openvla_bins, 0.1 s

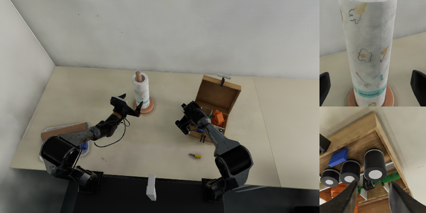R 182 65 963, 24 22 95, -63 -71 32, 37. L -143 -34 961, 43 -61 67, 89 40 -21, 99. Camera 1021, 1 -48 -88

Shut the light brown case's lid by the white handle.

128 128 128 137 136 168 92 128 128 128 128 128 128 254
